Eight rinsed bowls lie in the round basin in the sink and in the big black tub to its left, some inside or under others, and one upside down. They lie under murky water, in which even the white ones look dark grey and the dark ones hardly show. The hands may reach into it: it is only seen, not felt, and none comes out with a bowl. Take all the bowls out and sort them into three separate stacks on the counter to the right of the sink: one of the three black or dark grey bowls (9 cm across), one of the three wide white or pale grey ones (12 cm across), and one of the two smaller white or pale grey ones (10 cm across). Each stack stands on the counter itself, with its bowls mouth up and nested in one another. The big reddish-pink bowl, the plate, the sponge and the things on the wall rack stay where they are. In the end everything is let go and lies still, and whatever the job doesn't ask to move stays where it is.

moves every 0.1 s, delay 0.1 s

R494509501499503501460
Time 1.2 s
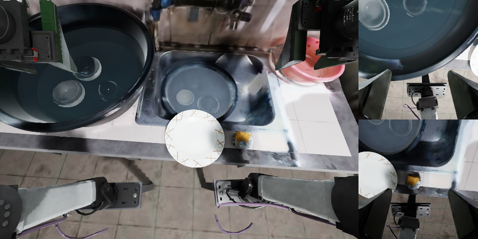C567 R572561315499588548600500502087 L435561311500589546600499501087

R487518501498506501460
R480528502497509502465
R477528503499513502488
R478526504501516501493
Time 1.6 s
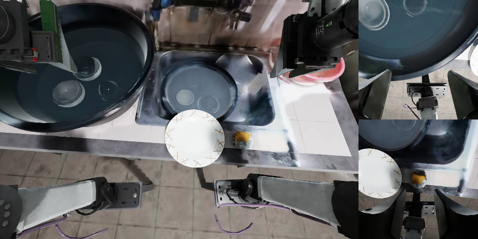C567 R567569315497591541600503500040 L435561311500589546600499501087

R487514505503514500500
R487515507503515500500
R486518508503516501500
R480527506501516501500
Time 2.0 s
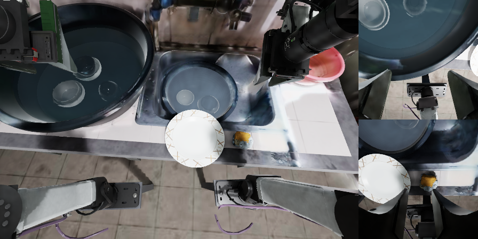C567 R560578316501593538599504489036 L435561311500589546600499501087

R486518505502513501500
R487518508503514501500
R486521511503514501500
R481530512501515501500
